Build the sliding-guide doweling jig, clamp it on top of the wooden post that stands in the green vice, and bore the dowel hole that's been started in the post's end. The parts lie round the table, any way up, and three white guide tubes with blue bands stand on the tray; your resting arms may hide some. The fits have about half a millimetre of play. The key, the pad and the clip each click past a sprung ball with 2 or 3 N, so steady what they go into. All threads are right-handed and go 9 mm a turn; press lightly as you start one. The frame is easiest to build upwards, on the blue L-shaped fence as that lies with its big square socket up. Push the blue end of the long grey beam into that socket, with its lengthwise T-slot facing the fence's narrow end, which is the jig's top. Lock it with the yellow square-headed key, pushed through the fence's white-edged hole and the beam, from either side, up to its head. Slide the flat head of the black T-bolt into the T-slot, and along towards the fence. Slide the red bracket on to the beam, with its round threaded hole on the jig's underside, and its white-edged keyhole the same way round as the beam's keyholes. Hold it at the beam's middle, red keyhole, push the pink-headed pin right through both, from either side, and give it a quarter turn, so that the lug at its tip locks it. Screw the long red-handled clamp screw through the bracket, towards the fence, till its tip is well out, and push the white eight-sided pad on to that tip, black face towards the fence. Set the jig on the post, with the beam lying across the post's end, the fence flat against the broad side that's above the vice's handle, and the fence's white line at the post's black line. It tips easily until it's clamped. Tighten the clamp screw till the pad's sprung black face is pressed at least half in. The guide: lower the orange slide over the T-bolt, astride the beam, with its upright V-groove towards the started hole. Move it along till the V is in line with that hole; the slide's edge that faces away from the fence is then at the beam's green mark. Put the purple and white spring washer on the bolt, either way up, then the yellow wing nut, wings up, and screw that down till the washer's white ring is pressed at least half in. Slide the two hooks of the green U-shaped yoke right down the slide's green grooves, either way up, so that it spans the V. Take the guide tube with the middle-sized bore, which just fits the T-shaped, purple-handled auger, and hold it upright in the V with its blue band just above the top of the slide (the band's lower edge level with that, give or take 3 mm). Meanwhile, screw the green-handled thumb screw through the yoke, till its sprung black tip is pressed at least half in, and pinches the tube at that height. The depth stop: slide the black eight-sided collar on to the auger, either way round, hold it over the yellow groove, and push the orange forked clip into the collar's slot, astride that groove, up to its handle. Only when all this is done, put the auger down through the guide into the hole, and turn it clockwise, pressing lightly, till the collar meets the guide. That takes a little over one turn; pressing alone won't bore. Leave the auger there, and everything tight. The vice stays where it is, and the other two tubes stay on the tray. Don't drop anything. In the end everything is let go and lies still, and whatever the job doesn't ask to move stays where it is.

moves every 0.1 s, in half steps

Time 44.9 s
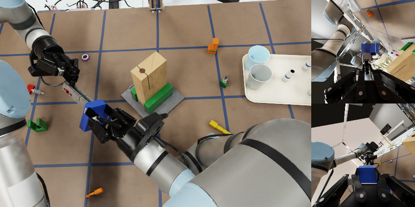C565 R454644314425494566543571556055 L438643334566492426559567545016

L507500496
L506500494
L506500494
L506498494
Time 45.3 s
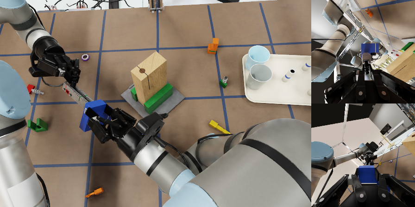C565 R454644314425494566543571556055 L439643333566492426559567545016

L506498494
L506498494
L507500496
L507500496
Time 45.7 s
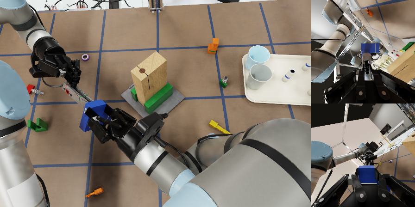C565 R454644314425494566543571556055 L439643333566492426559567545016

L507500496
L506500494
L506498494
L506498494
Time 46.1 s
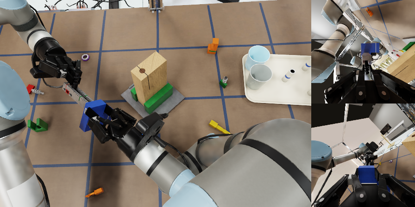C565 R454644314425494566543571556055 L440643332566492426559567545016

L506498494
L506498494
L507500496
L507500496
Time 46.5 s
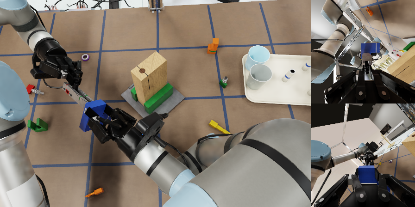C565 R454644314425494566543571556055 L441643331566492426559567545016

L505500497
L506500494
L506500494
L506498494
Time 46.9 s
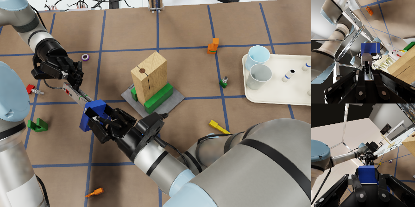C565 R454644314425494566543571556055 L441643331566492426559567545016

L506498494
L507498496
L507498496
L507500496
